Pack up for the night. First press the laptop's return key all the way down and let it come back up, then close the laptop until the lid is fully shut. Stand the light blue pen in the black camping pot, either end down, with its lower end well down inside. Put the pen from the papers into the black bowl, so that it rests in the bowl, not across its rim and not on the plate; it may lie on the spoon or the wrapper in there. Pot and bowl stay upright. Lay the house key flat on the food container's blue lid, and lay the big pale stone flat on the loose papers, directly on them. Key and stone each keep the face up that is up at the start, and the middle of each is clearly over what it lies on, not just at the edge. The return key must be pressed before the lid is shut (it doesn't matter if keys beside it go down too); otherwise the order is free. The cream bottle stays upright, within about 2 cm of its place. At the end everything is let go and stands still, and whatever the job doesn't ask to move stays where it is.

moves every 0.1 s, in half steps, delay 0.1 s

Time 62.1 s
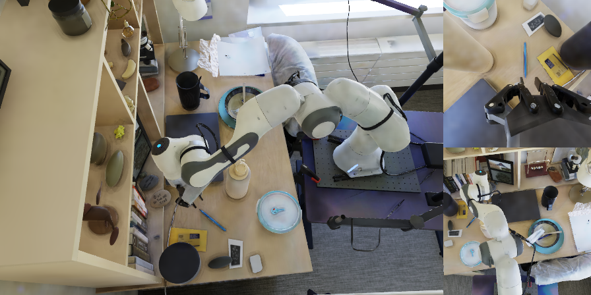C563 R483787337529592475435499424036e575691385

R508522494498498494500
R504516496
R500508498
hold
hold
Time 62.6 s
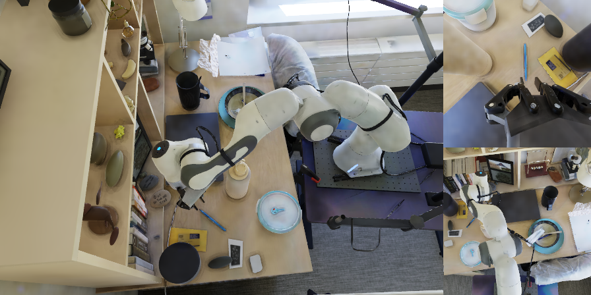C563 R485790335531591474435501424036e574693384

hold
hold
hold
hold
hold
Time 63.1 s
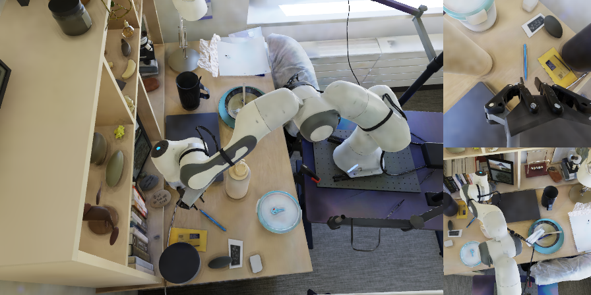C563 R485789335531591474435501424036e574693383

hold
hold
hold
hold
R509520491496500496493
R519538483493500490493
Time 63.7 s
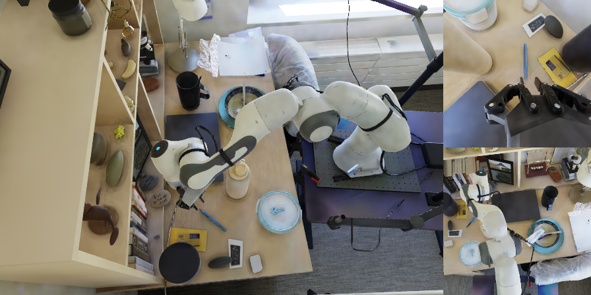C563 R484790335532591474436500423035e574694383

R519540483494500492495
R517544481493500490500
R515540479492502493500
R513534477492502493500
R511528479492500495500
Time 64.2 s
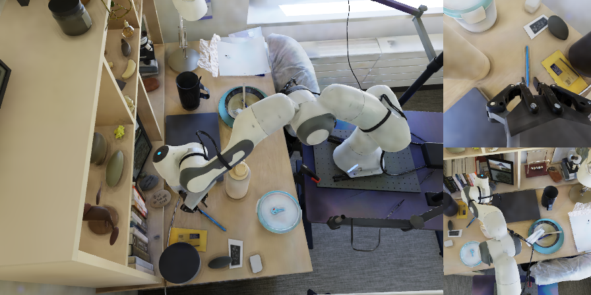C563 R488797333537588471436501423029e573698383

R505520484494500496500
R501516488
R499514490
R499514492
R499516492
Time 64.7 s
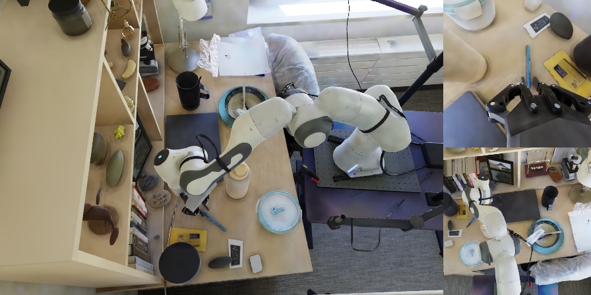C563 R490802331539587469436501423029e572702382

R497516492
R497512492
R495506492
R495502492
R495500492
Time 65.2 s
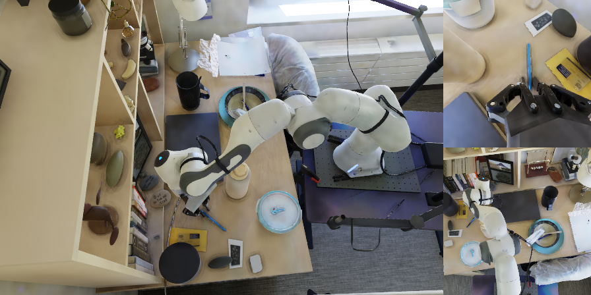C563 R490804331539587469437501423029e571704382

R497500492
R497500492
R498500494
R498500494
R498500494
R498500494
R498500494
R498500494
R496500496
R496502498
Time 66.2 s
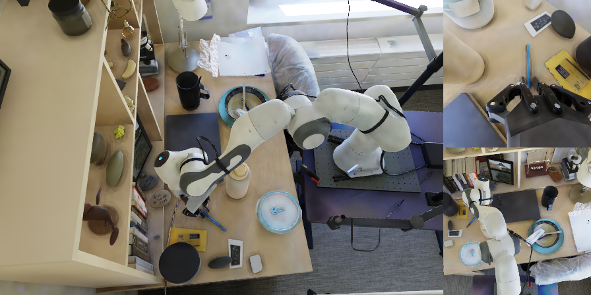C563 R490804331539586468437501423029e571704382

R496502502
R496502502500502502471
R496502502500502502471
R496504500502502502474
R496504500502502502484
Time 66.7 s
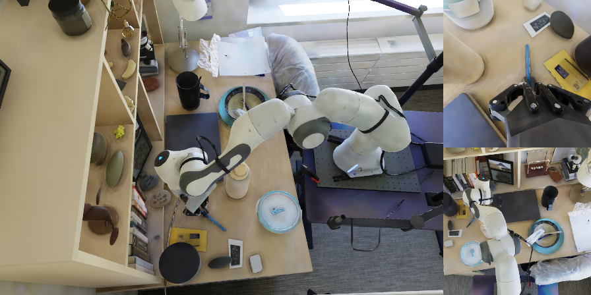C563 R490804330539586468436500423012e571704383

R496504500502502502493
R496504500502502502494
R496504500502502502494
R498504502
R498504502
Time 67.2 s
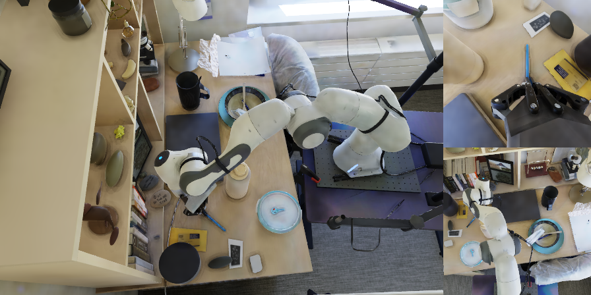C563 R489804330539586468436500423006e571704383

R500504502
R500504502
R500504502
R500504504
R500504504
R502504504
R502504504
R502504504
R502504504
R502504504
R499478510
R497452516502500502494
R485424547505498508494
R477398578509494511494
R475384606511490517494
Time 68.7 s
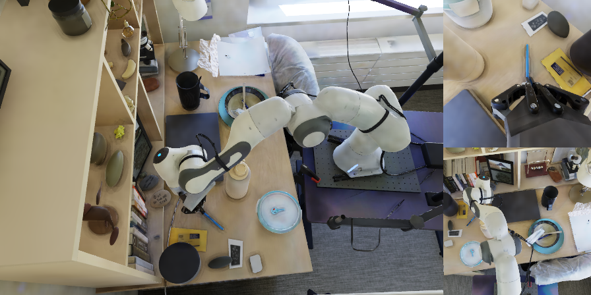C563 R486800333536588468435498424006e572701384

R478382624513486521494
R485386635515482523494
R487392639518482527494
R491396639518480529494
R493398637520480531494
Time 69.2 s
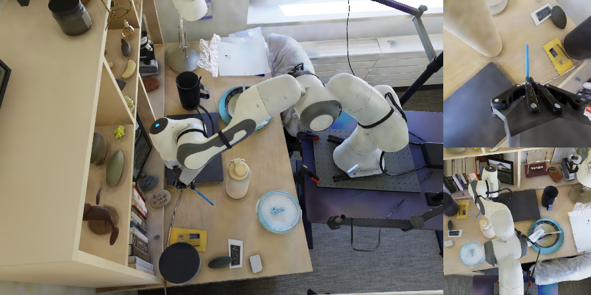C563 R477781354522594475440493421006e576687391

R497398636520478533494
R499398636522478533494
R501398638522478535494
R501400638522478535494
R503404640522476535494
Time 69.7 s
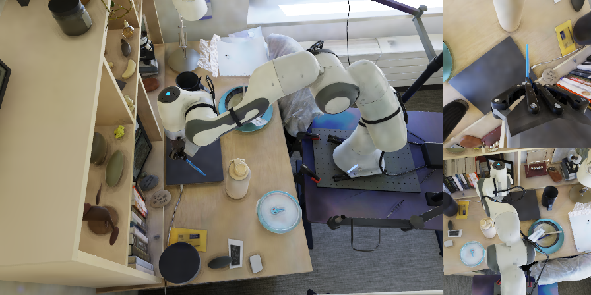C563 R469763378501599488450490414006e586671396

R505408642522476535494
R510422628520480531494
R513434613518482527494
R516444601517482523494
R519460573515486517494
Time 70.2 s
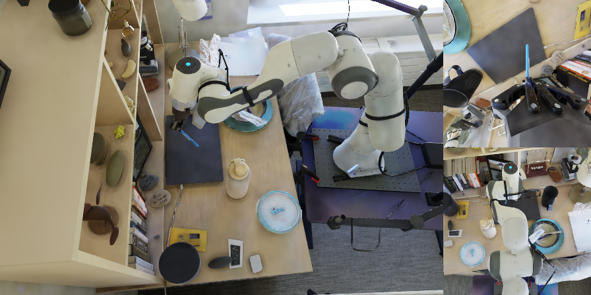C563 R465748401479598497460489409006e596660401

R517462573513486515494
R513460577513486517494
R510456592515486519494
R513462579513488515494
R515464581513488515494
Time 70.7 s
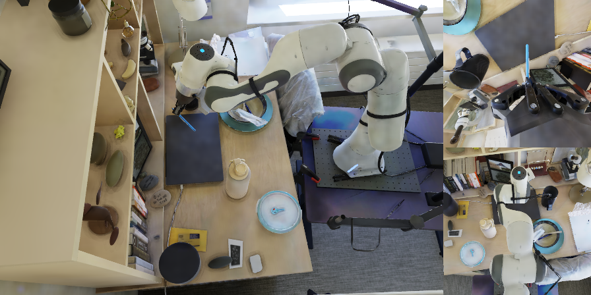C563 R463742415467594502467490406006e601656403

R513464581513486515494
R512462589513486517494
R515468573511488513494
R515468575511490513494
R513468577509488515494
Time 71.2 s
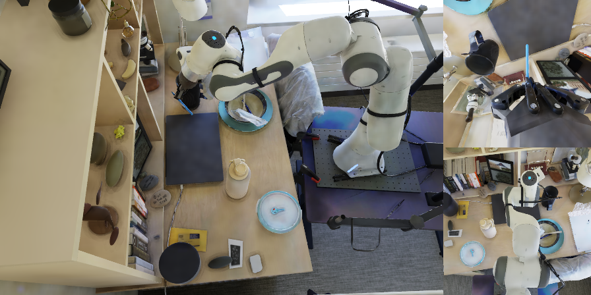C563 R462737431456590507473494404006e605654407

R511466585509488517494
R515472571507490514494
R515472573507490512494
R513472571507488512494
R509470574507488514494
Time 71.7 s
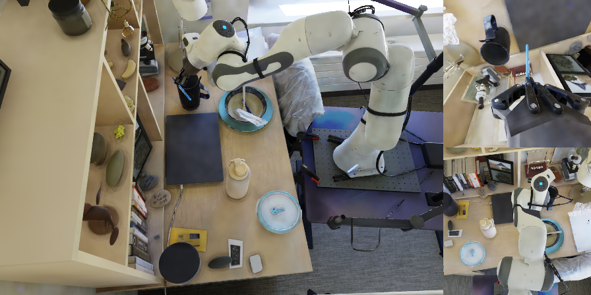C563 R462733446447584509477496403006e606653410

R509472580507488514494
R507476578507490512494
R504482566505490510494
R501486554505492508494
R497488544503492508494
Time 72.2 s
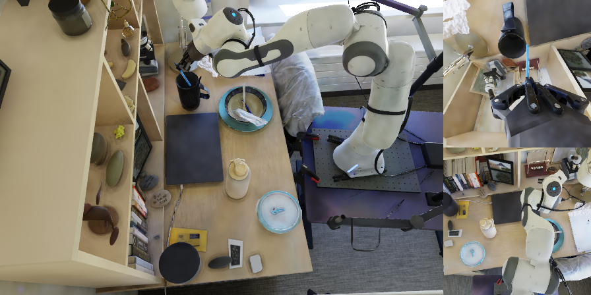C563 R463730461441580511480499402006e608653415

R494488536503492508494
R492488531502492506494
R492488525502492504494
R489488521500494504494
R489488521500494504494
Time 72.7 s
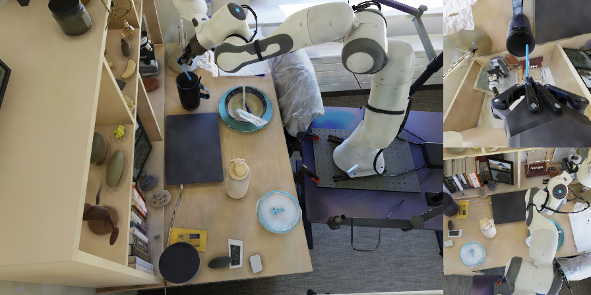C563 R464729467438578511482500402006e609654417

R489488521500494504494
R490488525502494504494
R489488523502494504494
R489490517500494502494
R489492511
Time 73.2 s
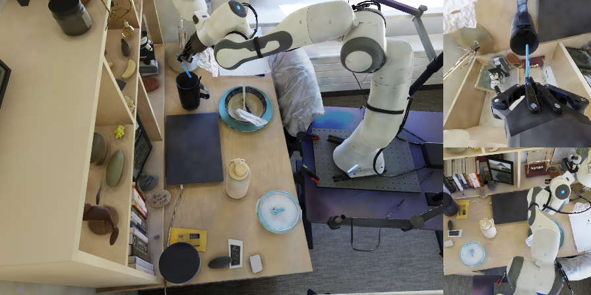C563 R464728470438577511483500402006e609654418

R490492507
R490492505
R492492505
R492492505
R492492505
R494492504
R494492502
R494492502
R494492502
R494492504
R494492504
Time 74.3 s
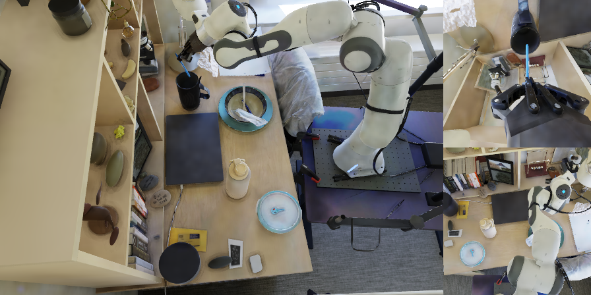C563 R463728471437577511483500401006e608655419

R496494504
R496496502
R496496500
R496496500
R496496502
R498496502
R498496502
R498498502
R498496500
R498496500
R498496500
R498522500
R498550500
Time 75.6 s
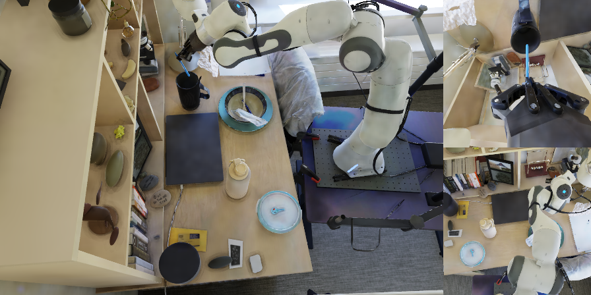C563 R463728471437577510483500401006e608655419

R498576502
R498594502
R500592502
R500592500
R502588500
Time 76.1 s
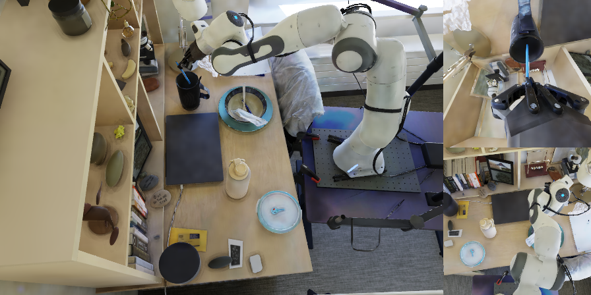C563 R463742471438578509485499401006e604659422

R502580500
R504554502
R504546502
R504538502
R504536500
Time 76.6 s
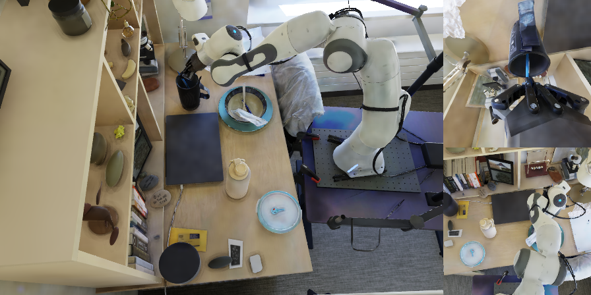C563 R462756471438578509485499401006e600664425

R504534500
R502522500
R502518500
R502514500
R502514500
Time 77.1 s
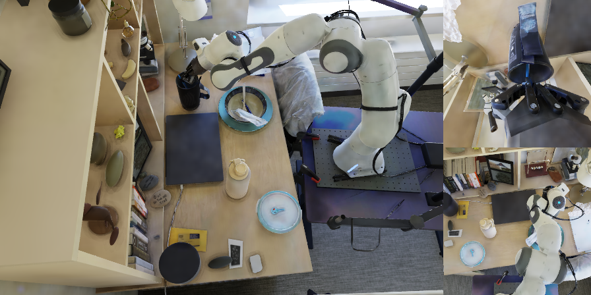C563 R462762471437578509484499401006e598667427

R504514500
R504516500
R504518500
R504512500
R504508500
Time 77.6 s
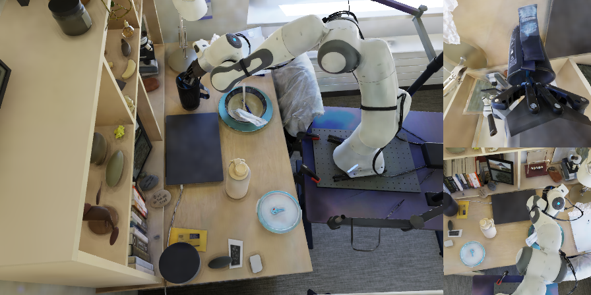C563 R462765471437577509484499401006e598668428

hold
hold
hold
hold
hold
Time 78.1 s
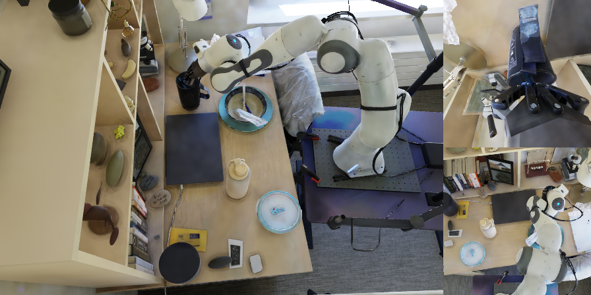C563 R462766471437577509485499401006e597668428

hold
hold
hold
hold
hold
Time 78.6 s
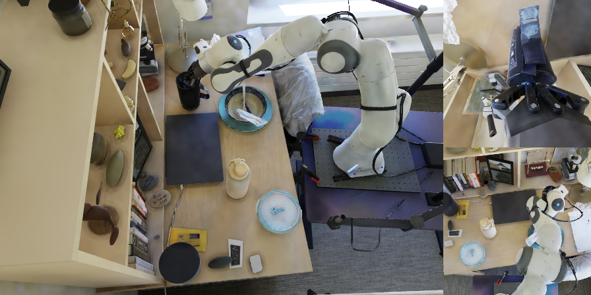C563 R463766471437577509485500401006e597668428

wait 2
R502496500500500500516
R502496500500500500516
R502496500500500500516
R502496500500500500507
R506474496
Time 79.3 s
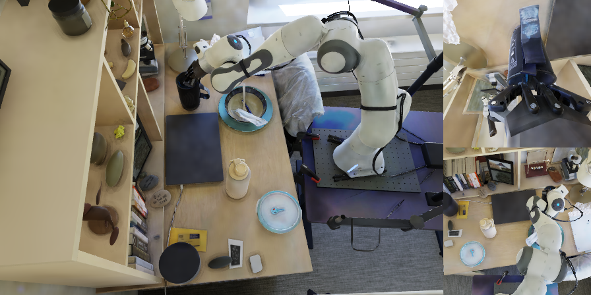C563 R463766471437577509485499401022e598668428

R509452489
R507434455500498498500
R505428422500496494500
R500448398497494490500
R497468390497496486500
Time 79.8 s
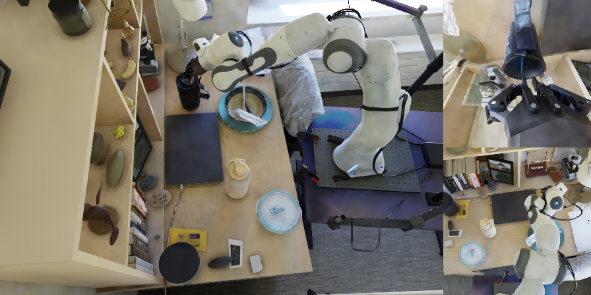C563 R462756465435576509488501401022e600664424

R498486398499496486500
R502500436499500488500
R500510442501500486500
R498516442501498486500
R493518428501496484500
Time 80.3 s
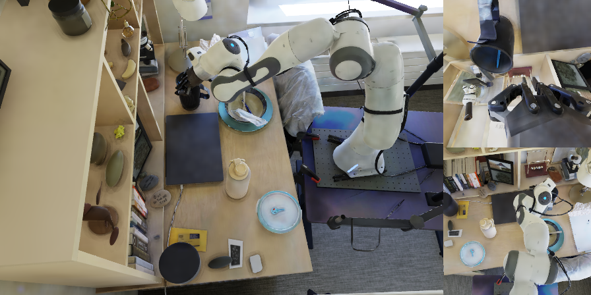C563 R460753447438578505493500400022e600659415

R494514444501498488500
R492514440501498488516
R490518439503496486516
R487524427503496484514
R487518447503498486500
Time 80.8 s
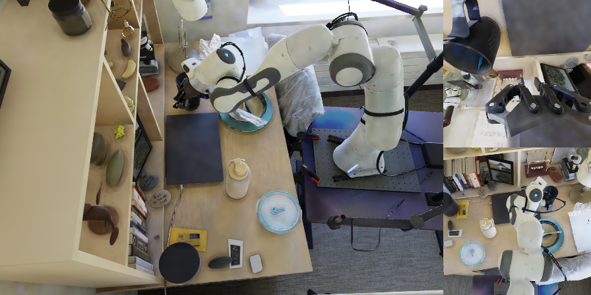C563 R458756433442582502498501400036e598659410

R482520445503498488516
R478524443503496486516
R474532434503494486513
R475528450503496488500
R471534448503496488516
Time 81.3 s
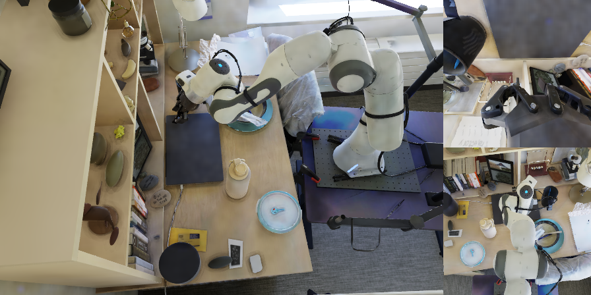C563 R457759418447585498504501400055e596660406

R470538446505496486516
R466540434505496486513
R469534452505498488500
R469534448505498488518
R468538446505496488519
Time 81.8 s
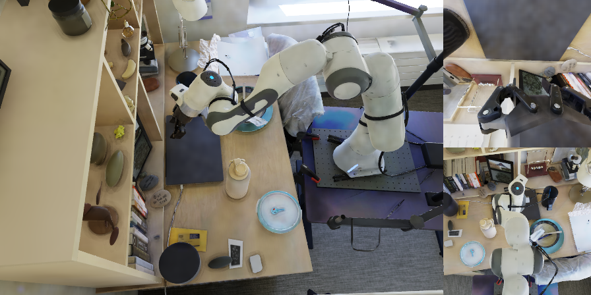C563 R455763405452588495511500401071e593663402

R466540436507496486516
R469534452505498490507
R469536448507498490500
R468538446507496488500
R468542436507496486500
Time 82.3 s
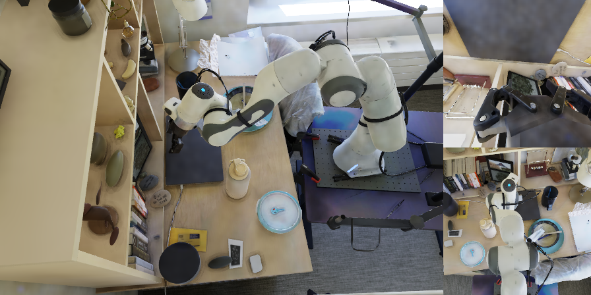C563 R453768392458590493517500401089e589667398

R469534454507498490500
R469538448507498490500
R468542446507498490500
R468544434509498487500
R471536450507500490500
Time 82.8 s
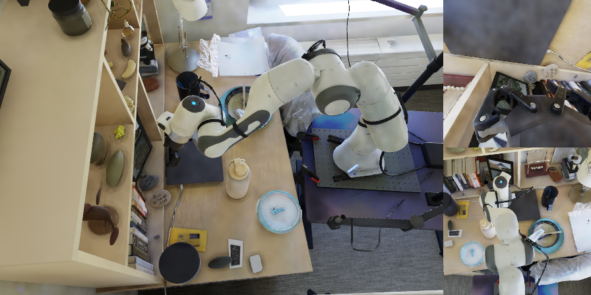C563 R451773379463593490523499403089e584672394

R470538446507500492500
R470540444509498489500
R470546436509498489500
R471538452509500491500
R471540448508500494500
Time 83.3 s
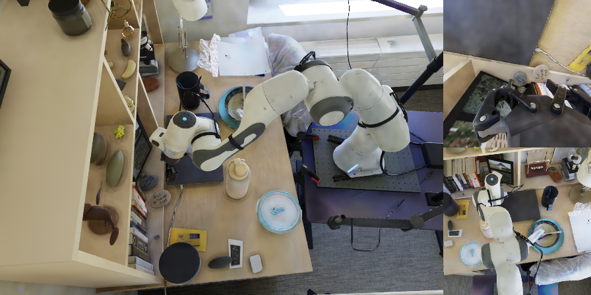C563 R449778365469594489528498404089e580679389

R470542444509500491500
R470542446509502491500
R470546442510502493500
R470548446508502495500
R473546456508502495500
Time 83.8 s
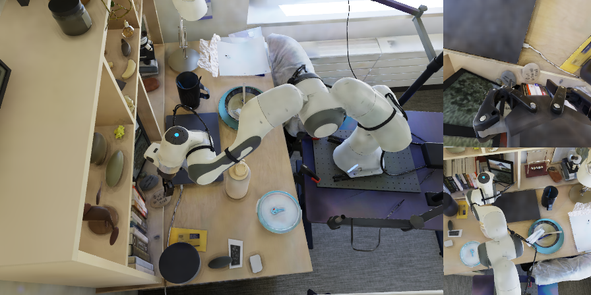C563 R447783352473596488532497405089e577687384

R476548469510504495500
R477546479510506497500
R479542487510506497500
R482538493510506497500
R484530499510506497500
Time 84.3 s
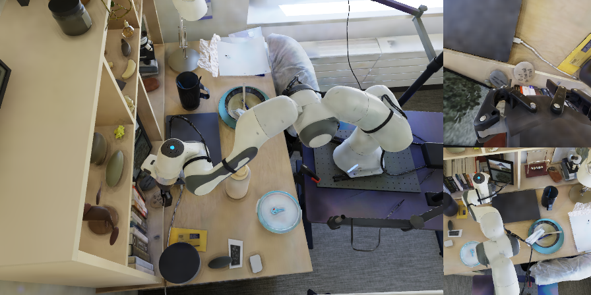C563 R445789345475596487534496406089e574695380

R486528503510506499500
R488530507510506499500
R490532507510506499500
R490534507508506499500
R490530507508506499500
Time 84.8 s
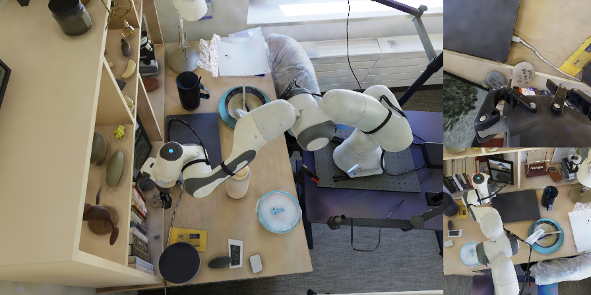C563 R445792344476596487534496406089e573699379

R490524507508506499500
R488518507508506501500
R488514507508506501500
R490514507508506501500
R490514507508506501500
R490514507508506501500
R490514507508506501500
R490514507508506501500
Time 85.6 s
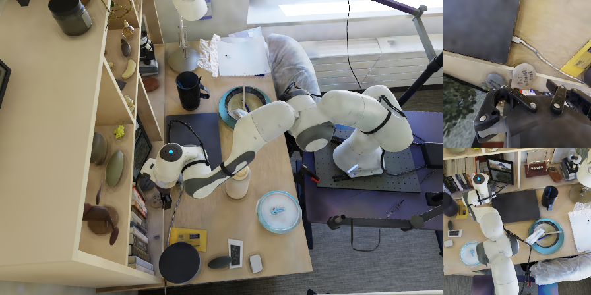C563 R445794344476596488534496406089e573701379

R492514505508506499500
R494510502506504500500
R496506502
R498502506
R501500508
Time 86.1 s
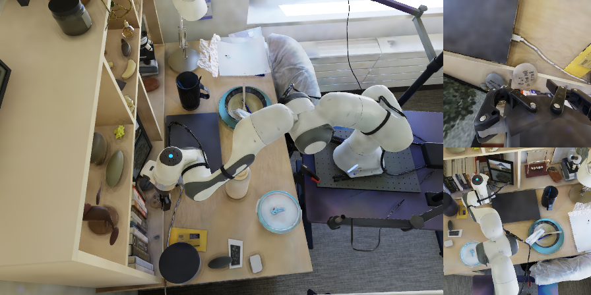C563 R443796344475596490532499405089e572703379

R503498508
R503500508
R503500508
R503500508
R505500508
R505500508
R505500508
R503506508
R503510508
R503514508
R503516508
R501518508
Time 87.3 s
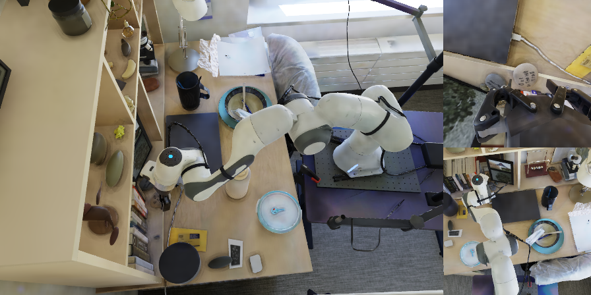C563 R443797344475596490532499405089e572704379

R501518508
R501516508
R500516506
R498516506
R498516506
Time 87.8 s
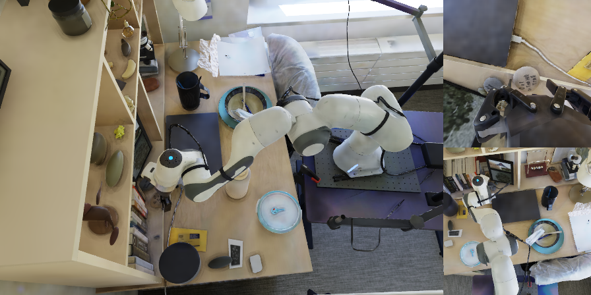C563 R444800344476597490532499405089e572707378

R496510506
R496506506
R496502506
R496500504
R496500504
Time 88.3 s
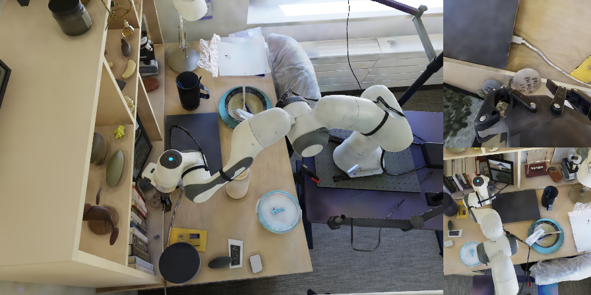C563 R444802344476597490532499405089e571708378

R498500504
R498500506
R498500506
R498500506
R498500506
R498500506
R498500506
R498500506
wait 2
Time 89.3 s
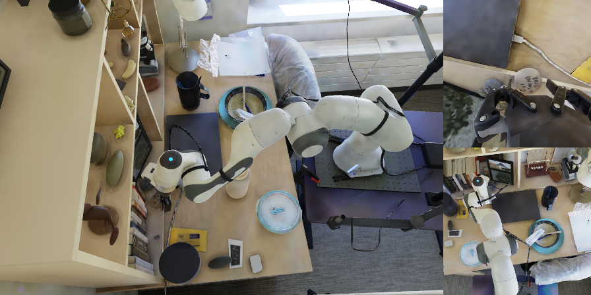C563 R443802345476597491532500405089e571708378

R502500500500502500460
R502498500500502500460
R502498500500500500460
R502496500500500500460
R502496502500500500460
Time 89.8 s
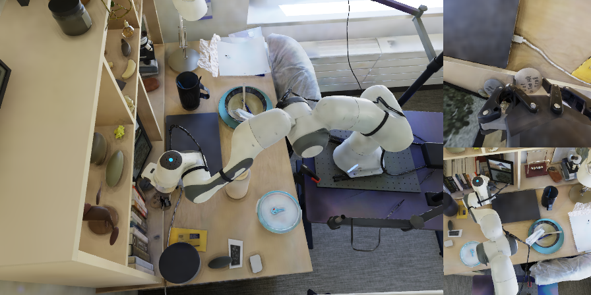C563 R443802345475597492531500405071e571708378

R502494502500500500460
R502494502500500500460
R502494502
R502494502
R502494502
R502494502
R502494502
R502494500
R502494500
R502496500
R502496500
R502496500
R502496500
R502496500
R508472501
R516448503
R532422530500504498490
